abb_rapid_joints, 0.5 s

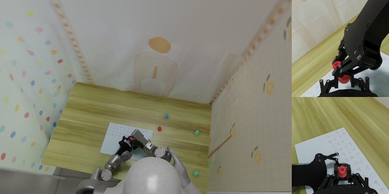R joints -4 12 -41 -112 -6 43 23, 324 124 91, 41 72 -57, 87 -50 -1, 18. L joints 39 12 4 -104 22 -20 -12, 328 134 52, 87 -43 -23, -49 -77 -41, 23. Camera 46 33 1300, 42 3 -91, 10 -99 2
T_ROB_R: MoveAbsJ [-3.8,11.6,-40.5,-111.5,-5.8,43.2,23.1], vmax, fine, tool0;
T_ROB_R: g_MoveTo 17.6;
T_ROB_L: MoveAbsJ [38.5,11.7,4.2,-103.8,22.0,-20.3,-11.6], vmax, fine, tool0;
T_ROB_L: g_MoveTo 23.5;

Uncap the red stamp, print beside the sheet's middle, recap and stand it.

T_ROB_R: MoveAbsJ [-3.8,11.6,-40.5,-111.5,-5.9,43.2,23.1], vmax, fine, tool0;
T_ROB_R: g_MoveTo 0.0;
T_ROB_L: MoveAbsJ [38.5,13.0,2.2,-106.2,0.4,-12.1,-24.3], vmax, fine, tool0;
T_ROB_L: g_MoveTo 0.0;
